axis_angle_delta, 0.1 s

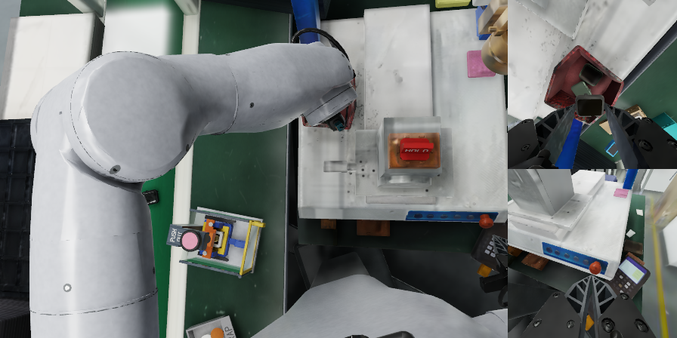R 17 -303 4, 67 -2 -75, -3 -100 0, 0. L 393 -88 53, 25 -6 -97, -20 97 -12, 42. Camera 136 -40 829, 20 15 -97, -31 -93 -21

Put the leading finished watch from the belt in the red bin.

right position: 0.2 -0.1 0.0; rotation: -0.24 -0.88 0.42 0.1
left position: -0.7 -2.0 -3.0; rotation: -0.05 0.08 -1.00 1.5; gripper: 0.0
